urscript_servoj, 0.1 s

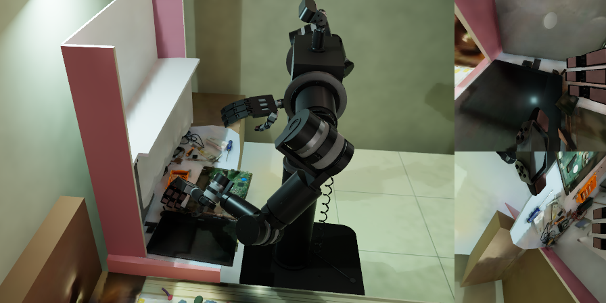R joints 68 -47 -121 -106 -136 31 130, 274 -423 177, 31 67 -67, 94 -34 9, 117, tips -36 85 166, 67 209 226, 63 236 201, 63 256 169. L joints 52 80 139 68 106 29 84, 510 156 48, -22 -33 -92, -96 26 14, 88, tips -28 -96 158, 7 -186 191, -3 -212 168, -4 -230 138. Camera 117 1550 1361, 12 -82 -56, -99 -14 0
servoj([1.1873, -0.8126, -2.1200, -1.8452, -2.3721, 0.5341, 2.2640]) # right
rq_move(0) # right
set_thumb([-0.036, 0.085, 0.166]) # right
set_index([0.067, 0.209, 0.226]) # right
set_middle([0.063, 0.236, 0.201]) # right
set_ring([0.063, 0.256, 0.169]) # right
servoj([0.9122, 1.3978, 2.4256, 1.1805, 1.8575, 0.5055, 1.4679]) # left
rq_move(70) # left
set_thumb([-0.028, -0.096, 0.158]) # left
set_index([0.007, -0.186, 0.191]) # left
set_middle([-0.003, -0.212, 0.168]) # left
set_ring([-0.004, -0.230, 0.138]) # left

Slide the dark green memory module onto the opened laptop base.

servoj([0.9344, 1.4077, 2.4075, 1.1897, 1.9104, 0.4992, 1.4383]) # left
rq_move(72) # left
